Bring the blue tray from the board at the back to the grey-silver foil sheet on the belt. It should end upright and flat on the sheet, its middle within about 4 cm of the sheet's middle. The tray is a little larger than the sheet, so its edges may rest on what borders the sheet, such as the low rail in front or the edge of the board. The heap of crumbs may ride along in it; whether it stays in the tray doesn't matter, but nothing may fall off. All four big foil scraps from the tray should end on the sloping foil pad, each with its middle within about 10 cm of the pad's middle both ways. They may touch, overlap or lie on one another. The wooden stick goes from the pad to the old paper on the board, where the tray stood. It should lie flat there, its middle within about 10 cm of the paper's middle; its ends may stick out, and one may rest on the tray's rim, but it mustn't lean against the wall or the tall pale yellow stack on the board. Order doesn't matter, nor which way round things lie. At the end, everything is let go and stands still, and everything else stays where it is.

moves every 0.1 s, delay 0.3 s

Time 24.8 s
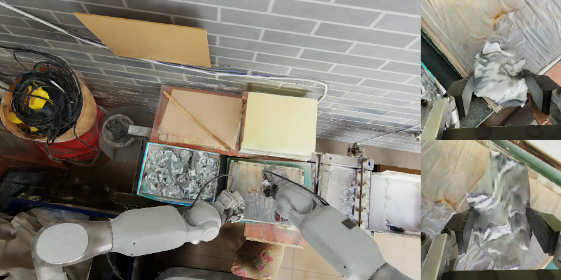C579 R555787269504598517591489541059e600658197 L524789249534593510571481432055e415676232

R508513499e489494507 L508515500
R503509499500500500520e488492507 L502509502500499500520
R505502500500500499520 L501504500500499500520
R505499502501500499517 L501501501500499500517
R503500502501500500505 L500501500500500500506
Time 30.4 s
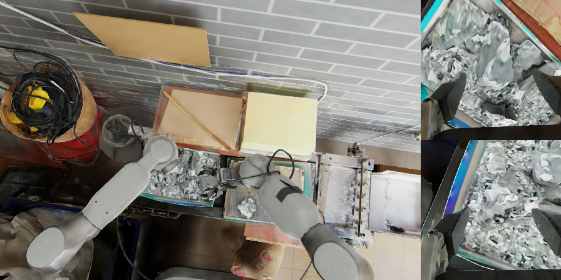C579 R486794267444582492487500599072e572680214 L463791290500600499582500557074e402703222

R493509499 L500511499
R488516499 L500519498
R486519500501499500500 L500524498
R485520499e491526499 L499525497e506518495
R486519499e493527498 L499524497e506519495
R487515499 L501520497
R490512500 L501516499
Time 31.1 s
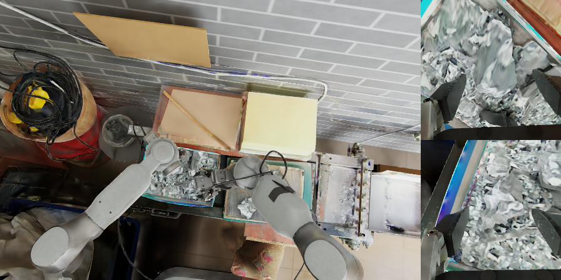C579 R481801266445583492485500599072e568685215 L463798289500600499582500557074e404705222

R495507501500500500460 L500508501500500500460
R498502502500500500460e498507499 L500504500500500500460
R500500502500500500460 L500501500500500500463
R499500501500500501474 L500500500500500500478
R501501501500500500476 L500500500500500500478
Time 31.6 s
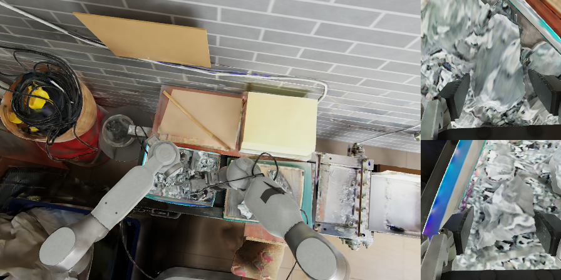C579 R477807266444583491485500599052e566692215 L463806289500600499582501557058e405711220

R501501501500500500476 L500500500500500500478
R501501501500500500476
R500490500 L500492500
R500480499 L500483500
R509468499 L507472500
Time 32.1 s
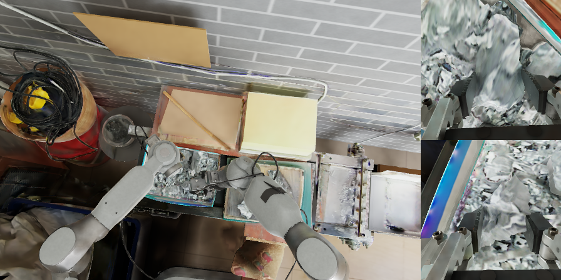C579 R477807266444582491485500599041e566693214 L463806289500600499582501557050e405710221

R518462498 L514465500
R531461496e541481488 L528466499e510497506
R536463494e544484483 L537469498e517499509
R521477496 L527482497
R503490499 L509492500
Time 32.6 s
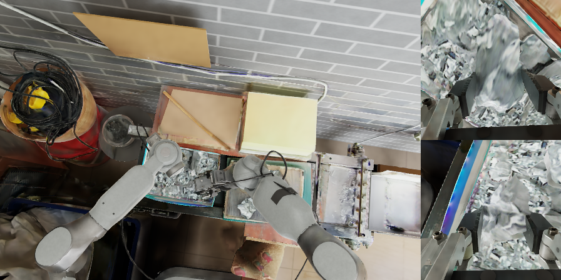C579 R483795265445583491485500599040e574686213 L466796288499600498582502558050e405708222

R495498497 L498499501
R498498499 L498499500
R499499500
R499499500
hold
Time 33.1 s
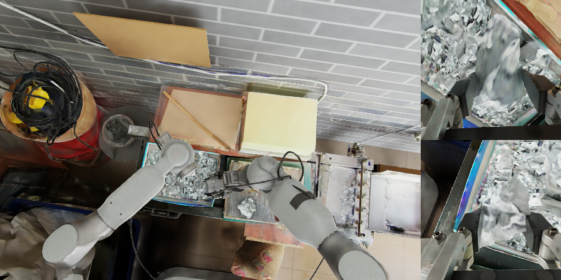C579 R491788264444583491485500599040e583682209 L475790287500600499582500557050e409707224

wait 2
R508499497500502499490 L508500498500502500490
R517499495499504498490 L517500495500504499490
R528498492499507498490 L529499492501507498490
R533498490499508497490 L534499490501509498490
R524499490499505498490 L526500492500507498490
